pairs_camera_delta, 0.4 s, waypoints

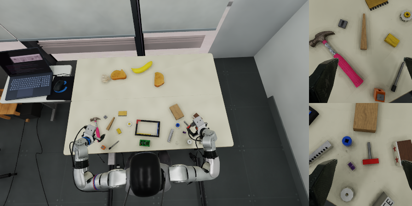R 244 143 971, -33 -21 92, 85 -48 20, 82. L -351 183 955, 25 -26 93, 92 36 -15, 82. Camera 1104, 0 -35 -94

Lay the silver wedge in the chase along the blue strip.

R: position x=-59 y=-5 z=-4 rotation rx=+3.1 ry=-9.9 rz=-17.7 | L: position x=+58 y=-15 z=-1 rotation rx=+3.7 ry=+9.4 rz=+18.2
